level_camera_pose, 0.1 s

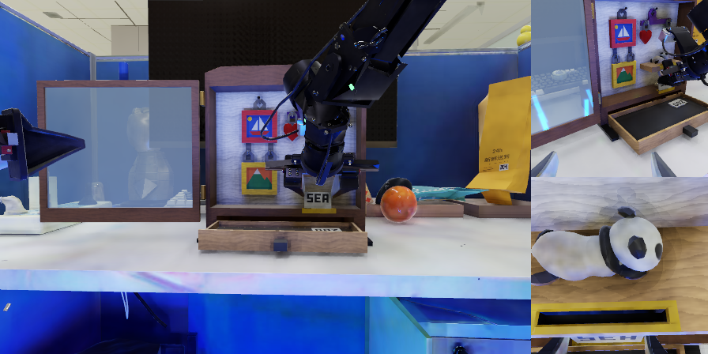R 90 46 579, 6 60 80, 100 1 -9, 45. L -223 -23 372, 58 -6 81, 81 -1 -59, 55. Camera 124, 0 3 100, 100 0 0
R522512395506560580600501491045 L444494343558494581581499441055

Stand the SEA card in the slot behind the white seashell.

R523513395506560580600501492000 L444494343558494581581499441056
